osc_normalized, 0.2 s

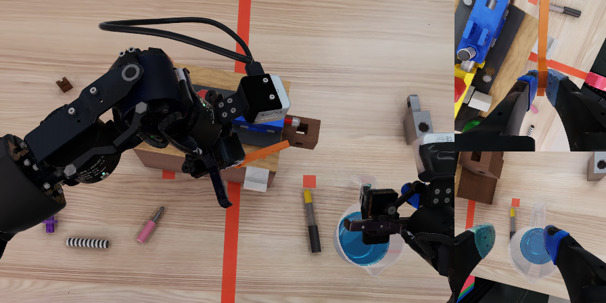R 249 -181 181, 50 22 -84, 13 -98 -18, 47. L 279 2 193, -5 -40 -92, -92 -34 20, 8. Camera 128 1 819, 24 1 -97, 6 -100 0

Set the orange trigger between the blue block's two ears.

[0.031, -0.136, -0.005, -0.195, 0.012, 0.094, -0.06, 0.072, -0.023, 0.041, 0.103, -0.094, -0.163, 1.00]
